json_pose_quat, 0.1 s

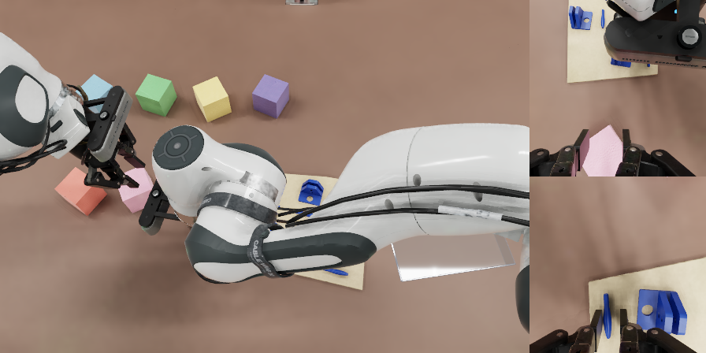R 308 163 20, -1 0 -100, 98 -21 -1, 19. L 396 316 121, -5 -37 -93, -99 13 0, 36. Camera 2 13 876, 46 7 -88, 5 -100 -5
{"right": {"position": [0.308, 0.163, 0.020], "rotation": [0.001, -0.779, -0.627, 0.003], "gripper": 0.019}, "left": {"position": [0.396, 0.316, 0.121], "rotation": [0.144, 0.648, -0.737, 0.125], "gripper": 0.036}}

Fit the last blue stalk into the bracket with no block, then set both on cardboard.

{"right": {"position": [0.308, 0.163, 0.028], "rotation": [0.000, -0.779, -0.627, 0.003], "gripper": 0.020}, "left": {"rotation": [0.145, 0.648, -0.737, 0.125], "gripper": 0.035}}
